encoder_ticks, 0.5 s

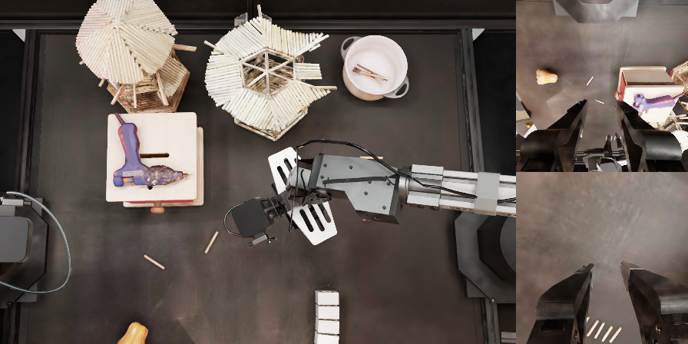R joints -12 12 16 6 56 -42, 67 -69 77, -8 11 -99, 89 45 -2, 25. L joints 0 -48 36 4 89 0, 12 316 246, 1 -26 -97, 100 2 1, 32. Camera -2 -3 871, 16 -1 -99, -1 -100 1
1913,2186,2225,2116,2688,1573,25,2043,1501,2455,2089,3062,2044,32

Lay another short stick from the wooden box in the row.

1983,2336,2004,2094,2781,1503,26,2043,1501,2455,2089,3062,2044,32
